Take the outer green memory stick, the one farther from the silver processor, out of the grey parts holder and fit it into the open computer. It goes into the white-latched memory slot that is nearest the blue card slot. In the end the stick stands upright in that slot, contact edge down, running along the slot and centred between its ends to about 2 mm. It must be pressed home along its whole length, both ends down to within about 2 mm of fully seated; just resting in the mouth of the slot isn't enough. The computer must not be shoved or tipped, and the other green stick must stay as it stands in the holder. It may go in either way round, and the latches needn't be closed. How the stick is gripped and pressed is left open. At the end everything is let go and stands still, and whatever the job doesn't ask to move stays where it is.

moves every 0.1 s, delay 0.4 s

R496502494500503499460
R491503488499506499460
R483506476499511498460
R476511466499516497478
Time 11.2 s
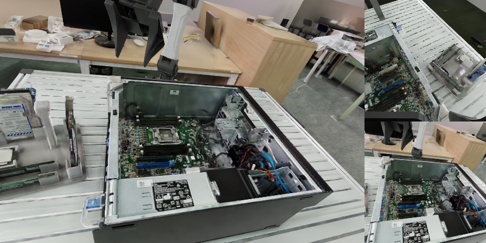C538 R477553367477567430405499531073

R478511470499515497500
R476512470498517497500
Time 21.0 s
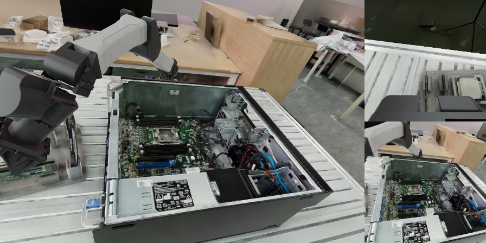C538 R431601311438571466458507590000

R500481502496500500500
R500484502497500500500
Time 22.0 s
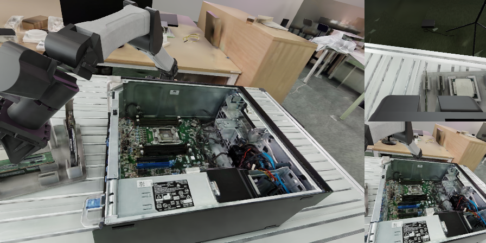C538 R432593313439570463457510590000

R500504499
R500504498
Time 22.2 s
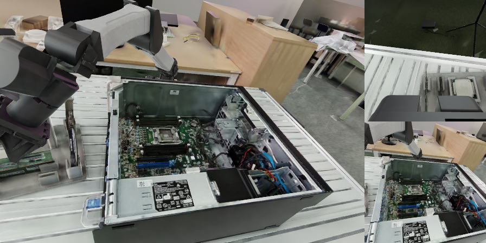C538 R432593313439570463457510590000

R500504498
R500503498
R500503498
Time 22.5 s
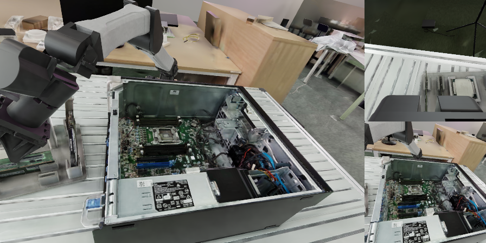C538 R432593313440571463457511590000

R500503499
R504491502
R507478506498500499500
R513460514497501499500
R517442522496502498500
R521427530494504498500
R523421533492505498500
R529429537493507497500
R532441539495507497500
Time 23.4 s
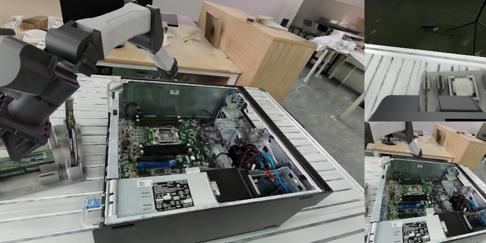C538 R433591314440571463458511590000

R537462537499507497500
R540477535502507497500
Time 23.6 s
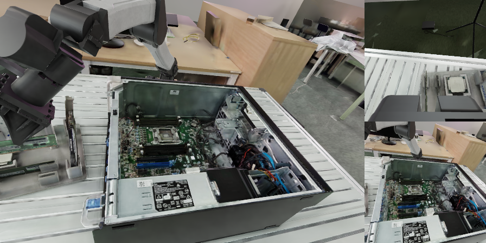C538 R435580317439570461460515590000

R538486530503507498500
R540493527504506499500
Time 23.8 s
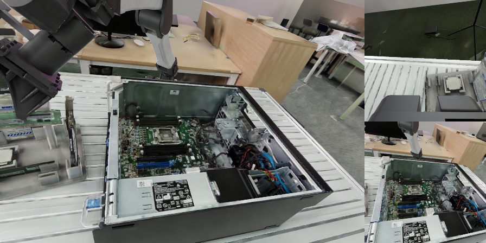C538 R438567321439567458463522590000

R541495526504506500500
R540495525503506500500
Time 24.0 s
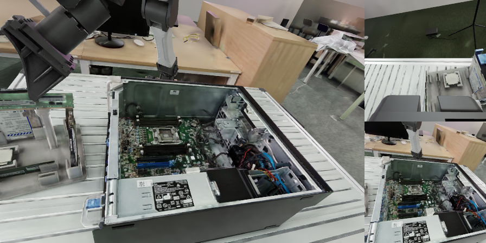C538 R444560325439566458465525590000

R540493524502507501500
R539492524502507502500
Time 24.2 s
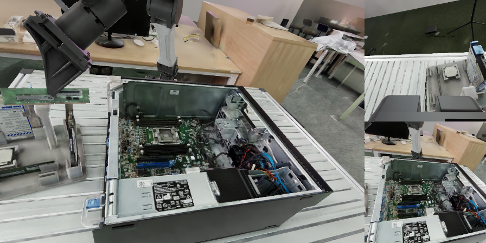C538 R450558328439568459467525591000

R537492525502507502500
R538493525502507502500
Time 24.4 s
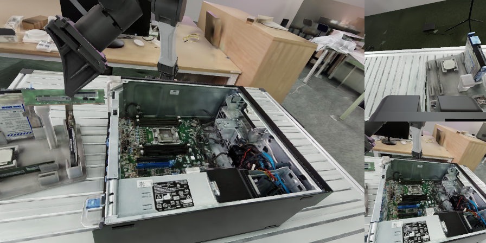C538 R457558330439569461468524592000

R537494526502507502500
R535494526503507502500
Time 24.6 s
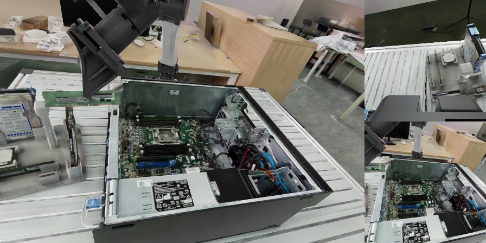C538 R465558331439569461469524592000

R535496527503507503500
R535496527503507503500
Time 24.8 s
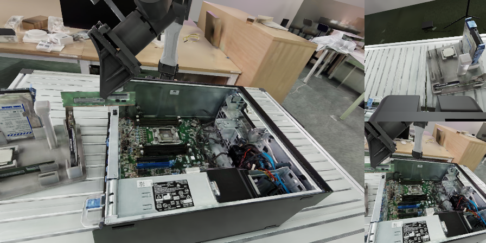C538 R472558332438569462470524592000

R533495524502507503500
R531502522504506503500
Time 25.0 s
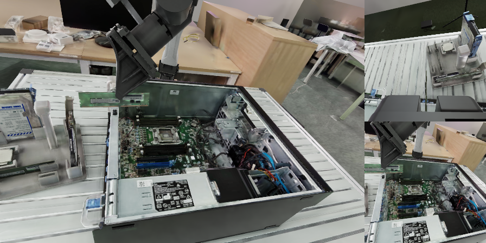C538 R479558334438569463472524593000

R529509519505506503500
R525518516507506503500
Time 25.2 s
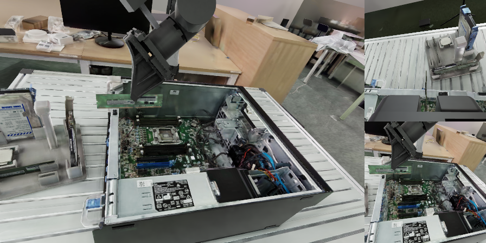C538 R486559336437570465473522594000

R520531513510505503500
R515538510512504502500
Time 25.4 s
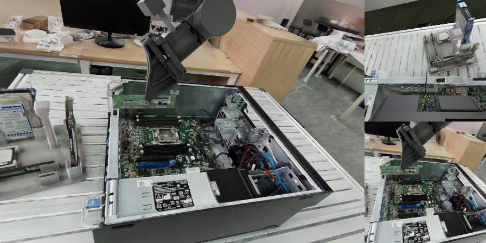C538 R493559339437570467474521594000

R510538509511503502500
R508542509512502502500
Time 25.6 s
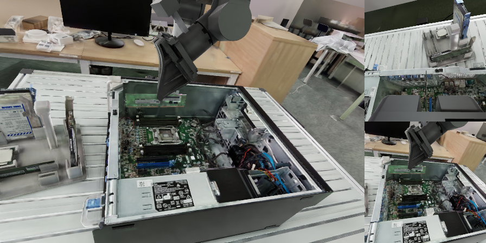C538 R499559341437570468476521595000

R510546510514501501500
R512546508513500501500
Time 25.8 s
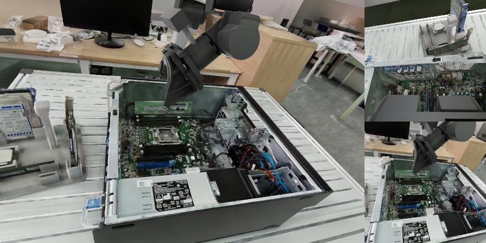C538 R503564342436572472477517596000

R511544507512500500500
R509538507510499500500
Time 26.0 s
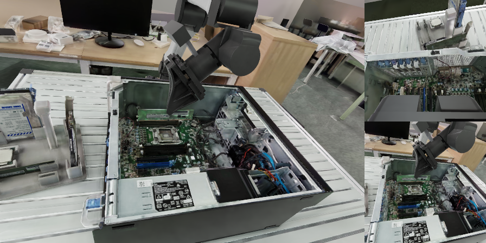C538 R505571342435573477479511597000

R508531505507499499500
R507526503505500499500
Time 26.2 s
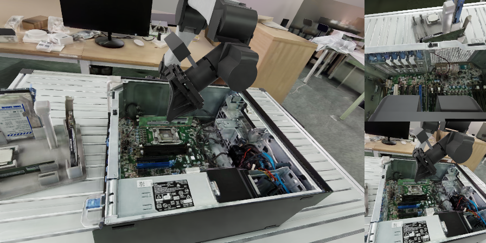C538 R506576342435573480479507597000

R506519503504500500500
R505518502503499500500
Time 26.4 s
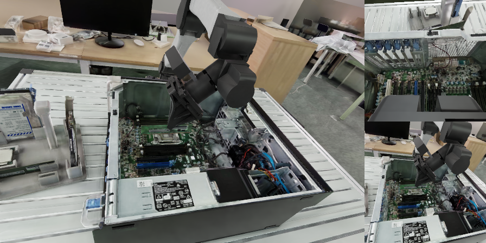C538 R507582343435574485479501598000

R503517503503499500500
R502517504503499500500
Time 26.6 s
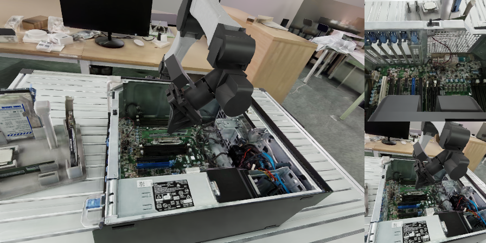C538 R508586344435575487479499598000

R502515503
R502514503
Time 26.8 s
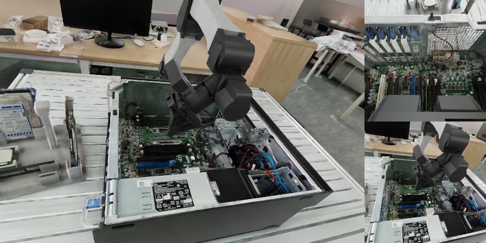C538 R508588343435575487479499598000

R502514503
R502513503
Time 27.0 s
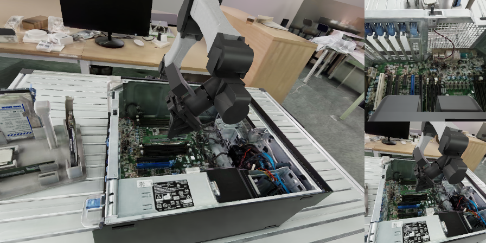C538 R509590344435575488479498598000

R502510504
R502508504
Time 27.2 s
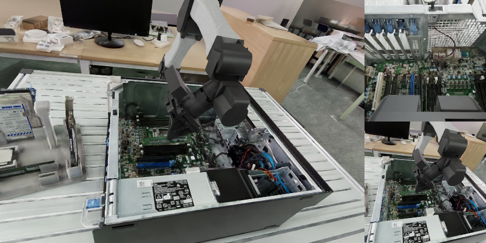C538 R509592344436575488479498598000

R502506504503499501500
R501506504503499501500
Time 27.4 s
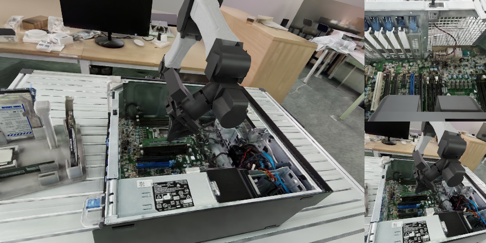C538 R509593344436575487479498598000

R501506505503499501500
R501506505503499501500
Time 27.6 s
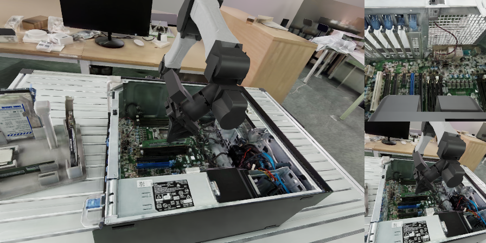C538 R509594343436575487479499598000

R501505504503500501500
R500503502
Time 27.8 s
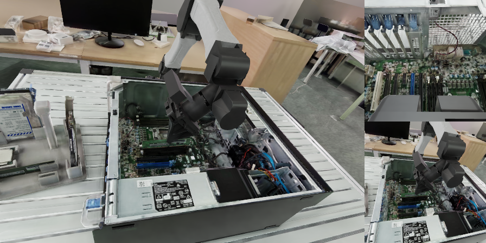C538 R509594343436575487479499598000

hold
R499497500
R500495500
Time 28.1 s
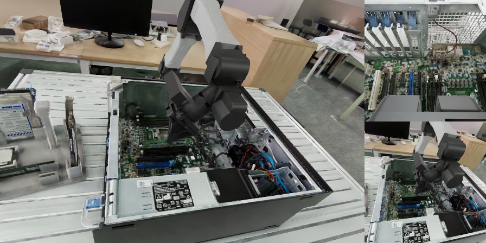C538 R509595344435575488478497598000

R500496499
R500496498
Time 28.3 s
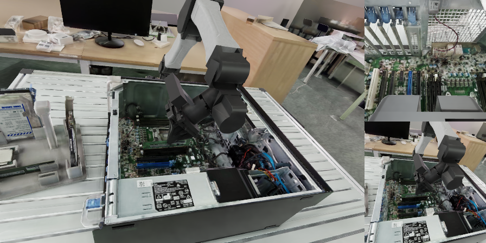C538 R509596344435575489478496598000

R500496497
R500496497
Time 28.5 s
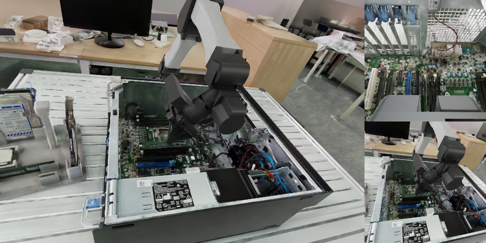C538 R509597345435575490478495597000

R500497498
hold
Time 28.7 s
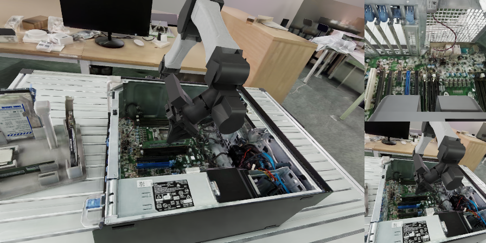C538 R509597345435575490479494598000

hold
hold
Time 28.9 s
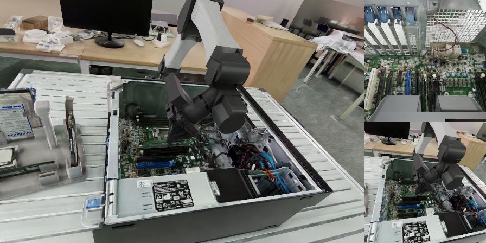C538 R509596345435575490479495598000

R501502501500499500500
R503504502500498499500
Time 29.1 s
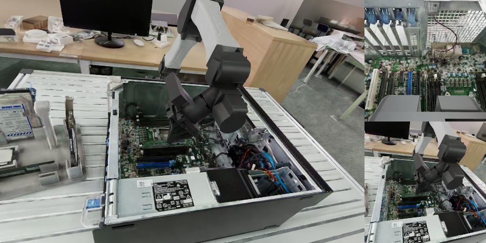C538 R509596344435575489479496598000

R504507503500497499500
R505509504500496499500
R505508504500497499500
R504504501499497499500
R503500499498498499500
